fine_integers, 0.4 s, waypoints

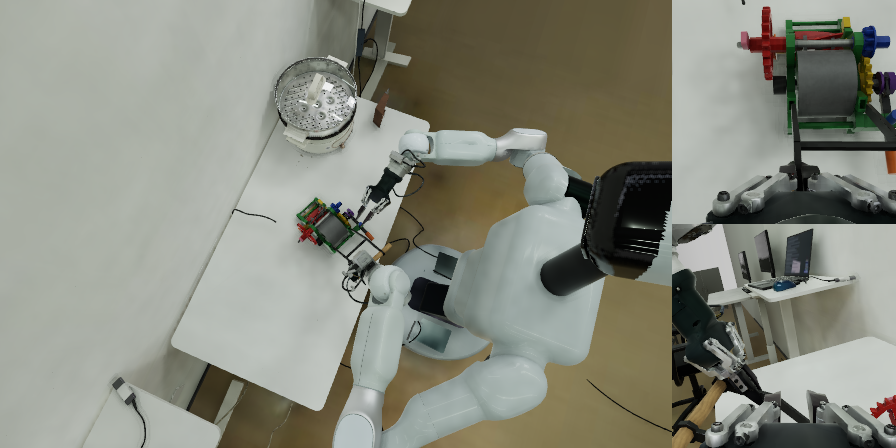R 421 -62 238, 25 94 -22, 93 -29 -21, 24. L 402 62 175, 39 -18 -90, -43 -90 -1, 6. Camera 390 213 1336, 9 -21 -97, -93 -37 0
42102,-6172,23780,-16603,-10142,-11218,2419,40153,6183,17475,29015,-6632,6636,572

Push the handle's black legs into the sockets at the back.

51072,-8414,17211,-20572,-12681,-8465,1652,40154,6166,17483,29010,-6603,6658,0
